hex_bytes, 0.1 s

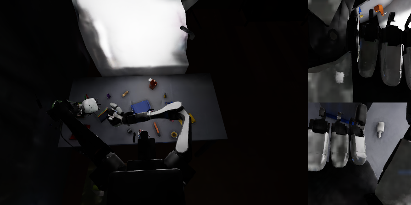R -299 1080 543, -38 5 92, 41 -89 21, 65, tips 37 119 72, 41 28 80, 24 76 9, 40 74 -4, 55 73 -17. L -422 1101 527, 12 97 -21, 85 0 52, 2, tips 33 -84 68, 32 -54 71, 19 -71 12, 33 -72 -1, 47 -71 -13. Camera 1194, 1 88 48, 100 -1 0

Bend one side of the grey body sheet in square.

7FE7FE7EB80080080059580080080080080080080080080080080080080080080080A7FE7FD800800800FFF800800800800800800800800800800800800800800800
